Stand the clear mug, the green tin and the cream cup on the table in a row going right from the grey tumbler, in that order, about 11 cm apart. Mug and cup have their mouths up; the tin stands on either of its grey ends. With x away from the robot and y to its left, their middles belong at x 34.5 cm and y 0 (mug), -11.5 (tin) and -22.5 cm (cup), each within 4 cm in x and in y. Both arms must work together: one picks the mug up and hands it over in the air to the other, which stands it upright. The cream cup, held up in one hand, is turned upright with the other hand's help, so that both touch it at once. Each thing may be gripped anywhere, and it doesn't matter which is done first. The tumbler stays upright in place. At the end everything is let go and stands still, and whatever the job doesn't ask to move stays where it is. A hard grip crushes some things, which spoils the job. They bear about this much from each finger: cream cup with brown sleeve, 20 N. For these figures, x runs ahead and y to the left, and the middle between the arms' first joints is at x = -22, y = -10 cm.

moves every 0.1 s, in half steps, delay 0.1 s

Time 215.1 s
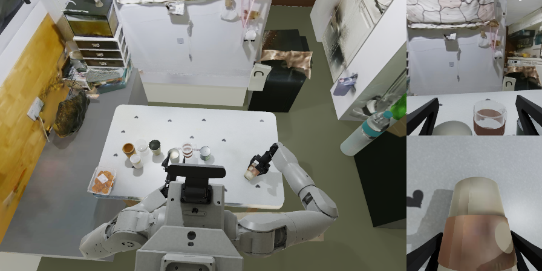C560 R579861390450581470428480566073e630782307 L462821402523469592597497475089e375812277

R500500500500500500495
R502500501500500500495
R502500501500500500495
R500500500500500500508
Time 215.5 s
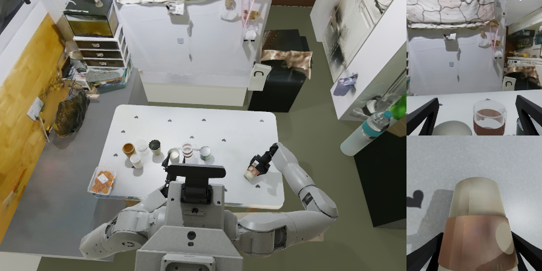C560 R579861390450581470428480566072e630782307 L462821402523469592597497475089e375812277

hold
hold
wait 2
R500480500 L520484505497506505500
R499460502 L539468511494512513500
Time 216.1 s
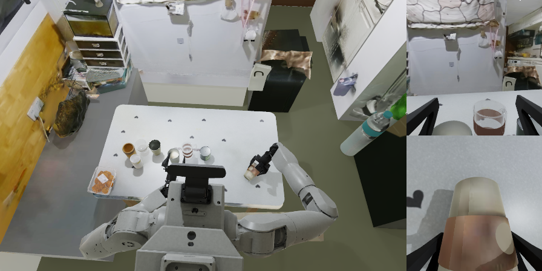C560 R578861390450581470428480566072e631781307 L462822402523470593597498475089e375811277

R488438510508502502500 L564442519491520518500
R487428518515504501500 L577422530491524522500
R470424537529506505500 L573414537490526524500
R455432540534506508500 L570416535489526526500
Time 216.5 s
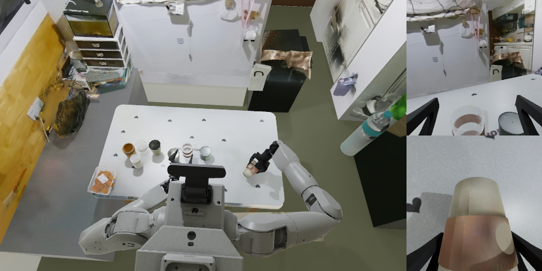C560 R575851392449582476429475566072e633778305 L476814405540484590592508461089e373810284

R446438540538506510500 L559428534491526527500e492490574
R443446534538506510500 L553436533489526526500e498490575
R441448533538506508500 L548442533487524525500
R441446533538506508500 L546438537489524526500
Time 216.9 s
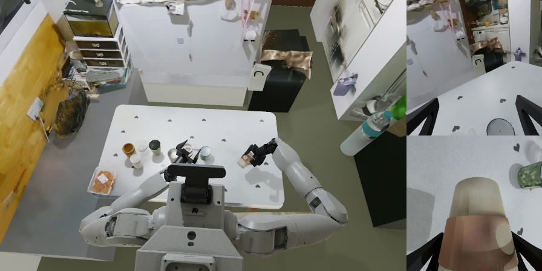C560 R565838402443582502435453559072e636775302 L488803410558502582580519443089e372808298

R441442538538506510500 L542436537493524523500
R445442539538506510500 L538442535493524523500
R442444540539506511500 L533450532490524524500
R438442538539506511500 L528454534490522524500
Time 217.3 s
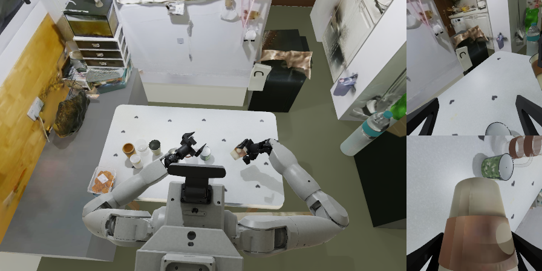C560 R555827411439575527440435547072e636776300 L497795416569519570565526428089e373805315

R434442538539506511500 L521456538490522524500
R434442538539504511500 L521456538490522524500
R435440541539506511500 L520458537490522524500
R436440542539506511500 L519458538490522524500e512442598
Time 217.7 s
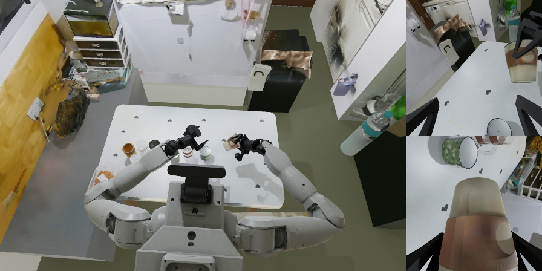C560 R544816420437560549446421528072e633781299 L501790420575536556549528417089e374799330

R435436541538506513500 L516458539490524524500e511432599
R435436541538506513500 L516458539489524526500e512424600
R435436541541506512500 L511460541488526528500e510414601
R436436542541506512500 L506462546487528530500e511404599
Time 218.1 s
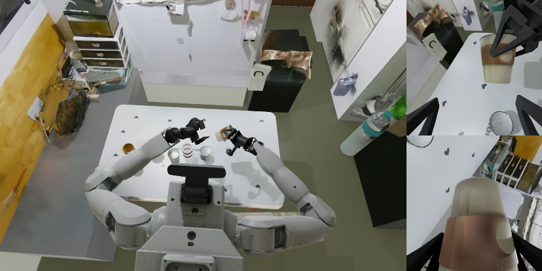C560 R533804429437540566452413508072e627788302 L504787424575550543533527410089e375790344

R439440537537504512500 L495468549487530531500e508390600
R445444535533504510500 L486470555485532535500e511380599
R459458529525504508500 L479472555487530536500e511382590
R470464523519504507500 L477472555487528534500e512386582
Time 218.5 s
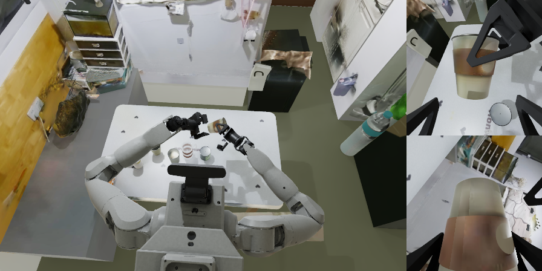C560 R521795435437520575457410488072e620796306 L505785428573562527516523404089e377778355

R487476513512502504500 L479472546492520525500e511410564
R496486507 L485474535496512516500e507436544
R501492503 L489476526500506509500e504460524
R501492503 L497482514
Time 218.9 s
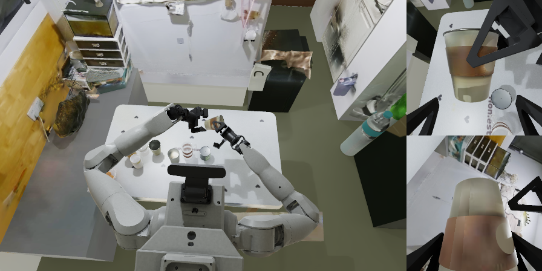C560 R518792437437514577459410483072e616798308 L502783433567572517504519402089e378767364

R501492503 L500494504
R501494503
R501496503
hold
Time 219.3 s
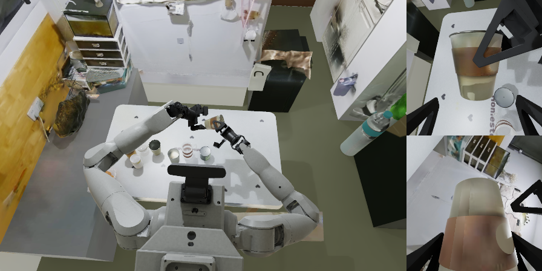C560 R518791437437513577459410482072e616798308 L502782434567572517504519402089e378766365

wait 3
L507516504503502499496
L514532507504504500500
L527550509502506501495
L537558507
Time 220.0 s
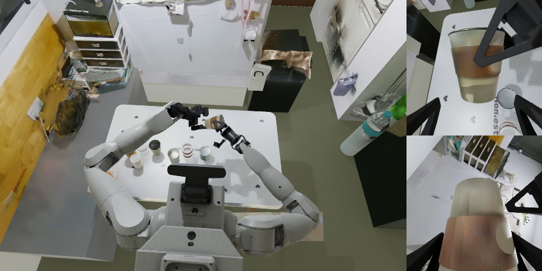C560 R518791437437513577459410482072e616798308 L503785436567572517502522402085e380767365

L543550508
L544542506
L533530505
L523522503
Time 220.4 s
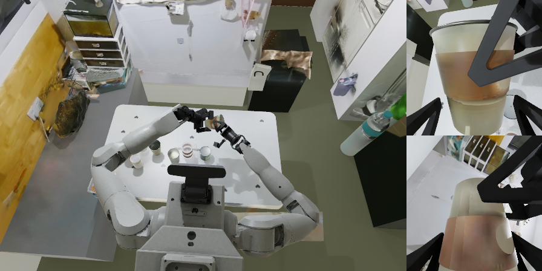C560 R518791437437513577459410482072e616798308 L511794437567572516500521402084e385770367

L511510501500502500495
L504506502502500501495
L499502502502500501495
L500500500500500500495
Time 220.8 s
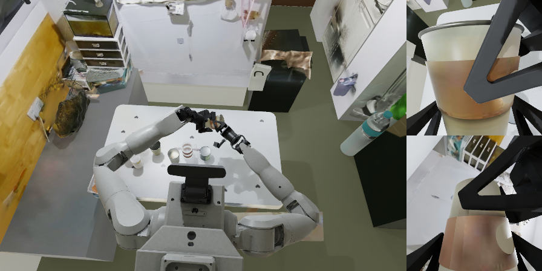C560 R518791437437513577459410482072e616798308 L513796438567572516500522402078e387772368

L500500500500500500495
L500498500500500500495
L500498500500500500495
L500500500500500500495
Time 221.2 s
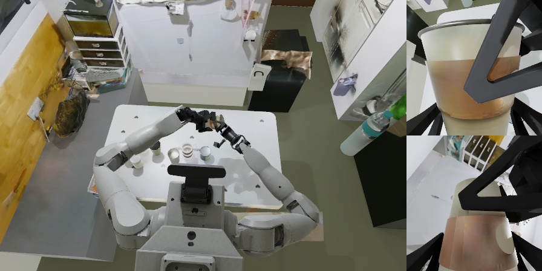C560 R518791437437513577459410482072e616798308 L513797438567572516500522402071e387772368

L500500500500500500495
L500500500500500500495
L500500500500500500495
hold
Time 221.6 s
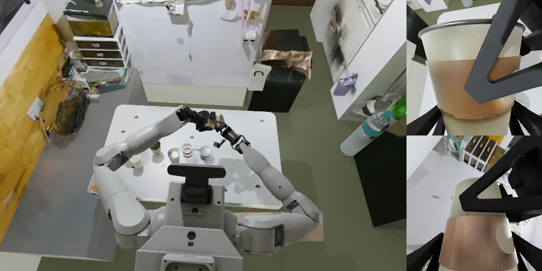C560 R518791437437513577459410482072e616798308 L513796438567572516500522402063e387772368

hold
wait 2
L501500498498500499495
L501500498498500499495
L501500498500500500495
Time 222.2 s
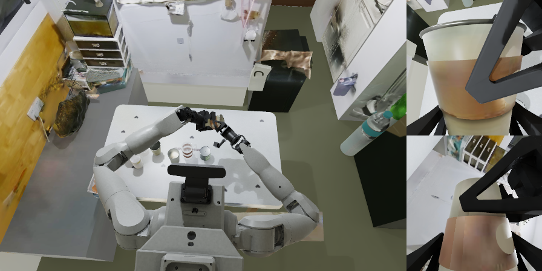C560 R518791437437513577459410482072e616798308 L513796438567572516500522403061e387772368

L501500498500500500508
hold
hold
hold
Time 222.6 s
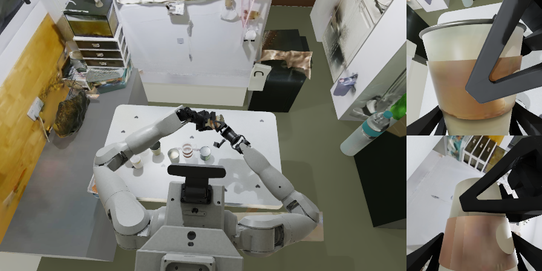C560 R518791437437513577459410482072e616798308 L513796438567572516500522403061e387772367

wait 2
R500500500498502495500 L500504500499502493500
R500502500496504487500 L502506501497504487500
R502504501495506479500 L503510499495506479500
R501502503494506477500 L506510496492506476500
R499500502492506471500 L506510496490506470500
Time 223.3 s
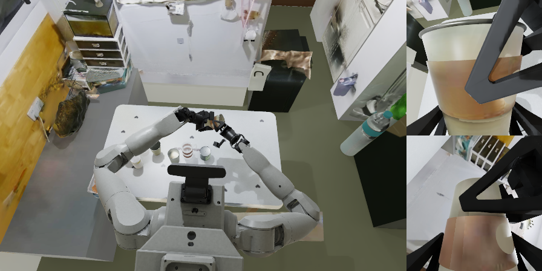C560 R519791438441520578451414485072e617797310 L513797438574566514499521402061e387775366

R497500501491506469500 L507512495489508468500
R499500502493508465500 L509512496490508466500
R496500503493508465500 L508514497490508466500
R498498504493508465500 L507514499490508466500
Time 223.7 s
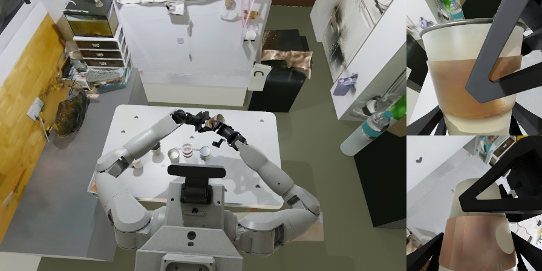C560 R518792438451537579433427493072e617794316 L515799438587548506498515401061e388781361

R500500504493508465500 L509512500491508464500
R498498504493508465500 L509510500491508464500
R496498504493508465500 L510510498491508464500
R496496504493508465500 L510508498490508466500
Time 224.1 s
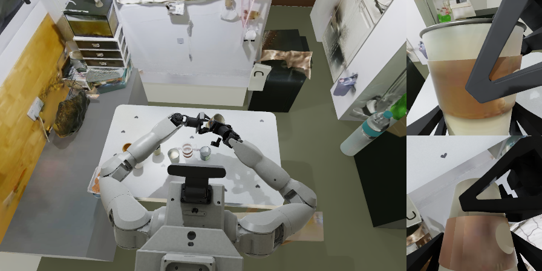C560 R518793438467552579417445501071e614792324 L516801438597526498496510401061e391789358

R496498504493508465500 L512508499490508466500e546546485
R497498505493508465500 L512506499491510464500e552546486
R497500505494508463500 L514508498489508463500
R496502504493508465500 L513508500488508465500
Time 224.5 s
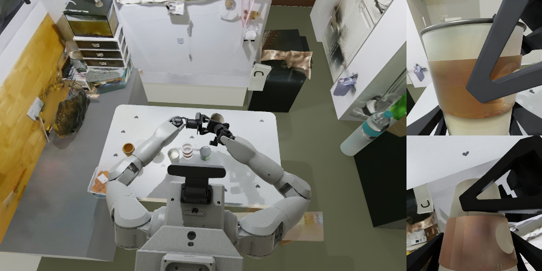C560 R517793438485562577406467508071e608790333 L517801438600501491491506401061e399797355

R495498506493508465500 L512510499490508466500
R496498507493506470500 L511504501493506470500
R496498507496506473500e463500533 L511502501493504474500
R496500504496504480500e470502523 L509504500495504479500
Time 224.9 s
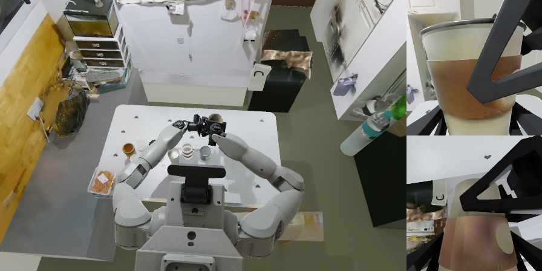C560 R517794439504568574402490514071e602789341 L519802438597479487487503401061e409802354

R496500503497504483500 L510504498496504482500
R498500504498502490500 L508504497496502489500
R498496504 L505502498
hold
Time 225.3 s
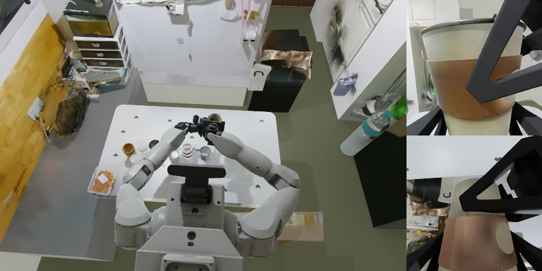C560 R517795439512568572401500517071e599789344 L520802438594469485485502401061e414804353

hold
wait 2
L502500501500500500530
L502500501500500500530
L500500500500500500519
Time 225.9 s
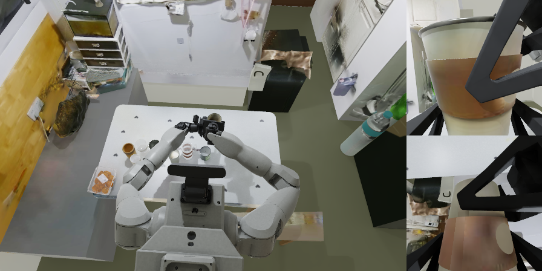C560 R517794439512568572401500517071e598789345 L520802438594468486485502401079e414804353

hold
hold
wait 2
R513516484500496500500 L483506503
R524530470500492500500 L466510505
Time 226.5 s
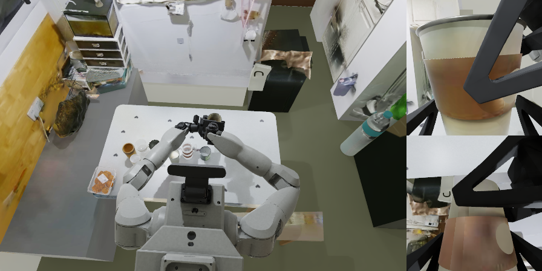C560 R517794439511568573401499516071e599789344 L520802438594468485485502401089e414804353

R540562455499490497500 L446518509
R551592447497490496500 L428522515
R545612446496490498500 L425500516
R539618448496492498500 L432476511
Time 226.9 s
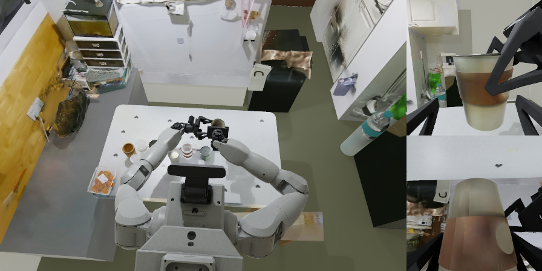C560 R523804433506567574400499509071e608789335 L511805438594468484484502401089e411804352

R536618455496492498500 L445436502
R532618458496492500500 L453410495
R529616465497494501500 L447408489e444488483
R529618470498496499500 L437420484e443490476
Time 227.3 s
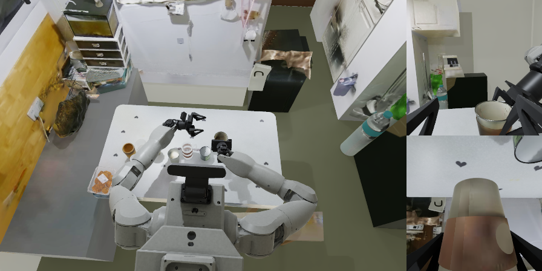C560 R527826425501567574400499502071e616791322 L501792438594468484484502401089e401802350

R524610474 L425470480
R518600478498498499500 L421516474
R509578487 L430562478
R505560494e488522483 L441586484
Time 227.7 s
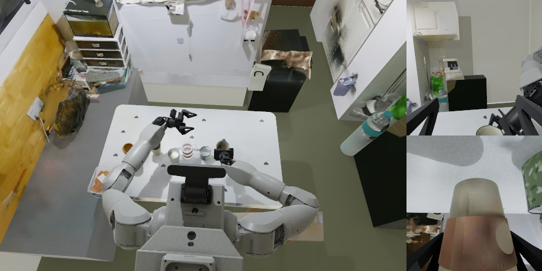C560 R531846421499567574400500499071e617794316 L487786435594468484484503401089e392801346

R502540496e488518487 L458588490
R496530496 L474580494
R495524493 L487556496
R496516496 L494536499
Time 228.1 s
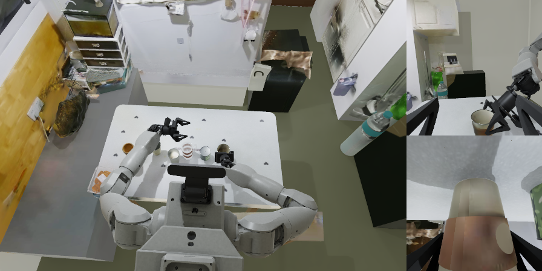C560 R533853421500568574400500500071e616796313 L479802433594469485485502401089e389803341

R496508498499500502519 L498514499
R497508496497500501519
R498506495497500501512
R500506496
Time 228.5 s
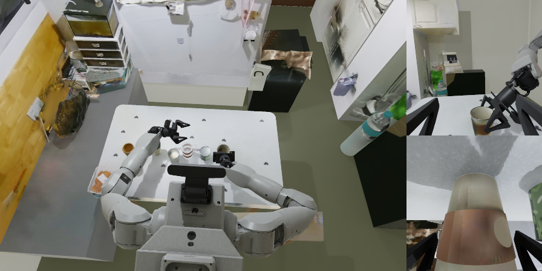C560 R532853421500567574400500500088e616796314 L478806432594469485485502401089e390804340

R500506496
R500506496
R500504496
R500504496
R499504497
hold
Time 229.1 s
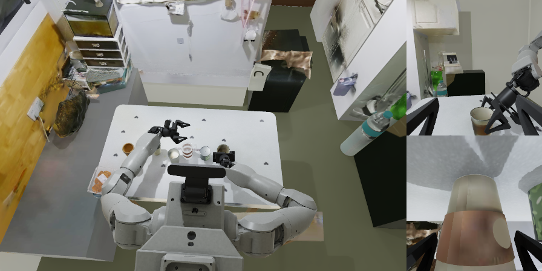C560 R532854421500568574400500500089e616796314 L479806433594469485485502401089e391804340

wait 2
R500486487
R499470475
R497450456
R504438448
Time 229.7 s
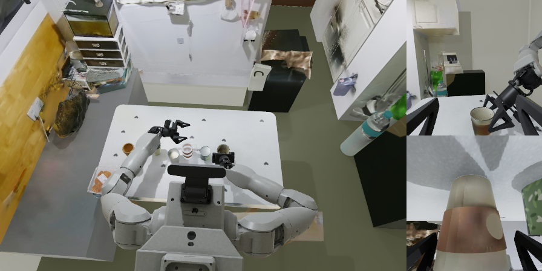C560 R531851417499568573400499500089e617796312 L479806433594469485485502401089e391804340

R510432440
R512430437
R514438440
R513448446
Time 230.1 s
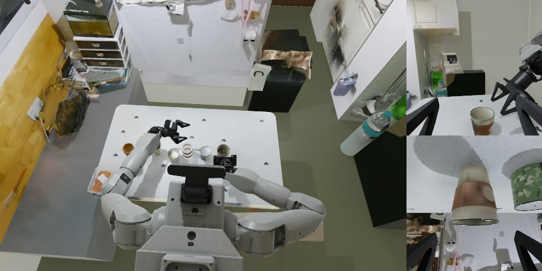C560 R532838406499568573400499500089e623791308 L479806433594469485485502401089e391804340

R509472469
R505490489
hold
hold
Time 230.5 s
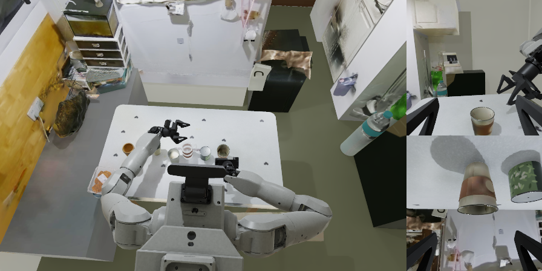C560 R534833401499568573400499499089e627788305 L479806433594469485485502401089e391804340

hold
hold
hold
hold
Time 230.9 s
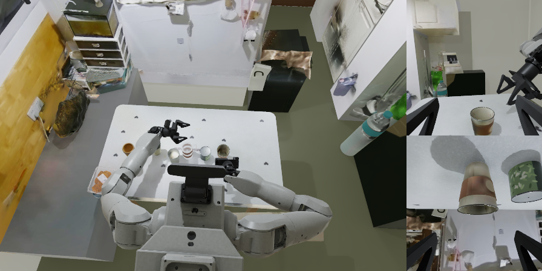C560 R534833401499568573400499499089e627788305 L479806433594469485485502401089e391804340

hold
hold
hold
hold
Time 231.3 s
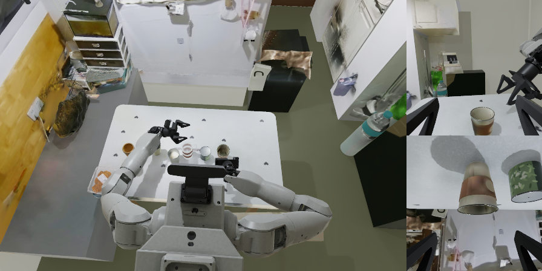C560 R534833401499568573400499499089e627788305 L479806433594469485485502401089e391804340

hold
hold
hold
hold
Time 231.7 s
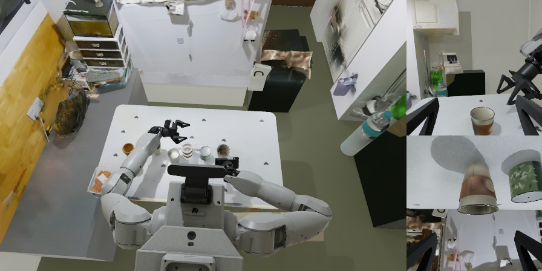C560 R534833401499568573400499499089e627788305 L479806433594469485485502401089e391804340

done
